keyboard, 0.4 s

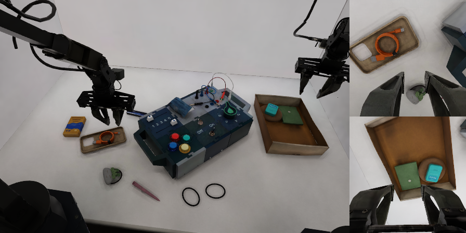R 418 427 509, 3 100 9, -94 -1 35, 44. L -185 473 429, 1 100 1, 99 -1 -17, 25. Camera 586, 0 72 69, 100 0 0

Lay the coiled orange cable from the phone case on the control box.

R> d9 r5 s9 q1 L> a13 f39 w10 k1 q6 x1
